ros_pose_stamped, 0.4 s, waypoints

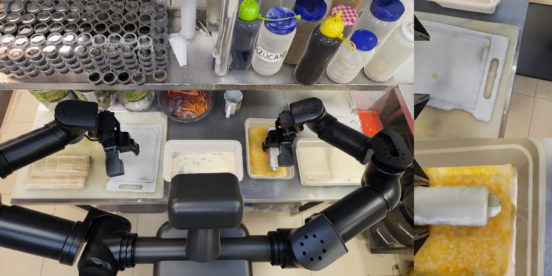R 394 -297 58, 0 0 -100, 3 100 0, 55. L 330 278 174, 0 0 -100, -18 98 0, 66. Camera -16 3 1067, 41 -2 -91, -1 -100 2
right_pose: {position: {x: 0.3935, y: -0.2969, z: 0.0580}, orientation: {x: 0.014, y: 1.000, z: 0.001, w: 0.000}}
right_gripper: {position: 0.0551}
left_pose: {position: {x: 0.3298, y: 0.2779, z: 0.1735}, orientation: {x: -0.088, y: 0.996, z: -0.001, w: 0.000}}
left_gripper: {position: 0.0660}

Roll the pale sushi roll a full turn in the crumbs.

right_pose: {position: {x: 0.3968, y: -0.2935, z: 0.0511}, orientation: {x: 0.013, y: 1.000, z: 0.000, w: 0.000}}
right_gripper: {position: 0.0560}
left_pose: {position: {x: 0.3297, y: 0.2778, z: 0.1736}, orientation: {x: -0.087, y: 0.996, z: -0.001, w: 0.000}}
left_gripper: {position: 0.0668}
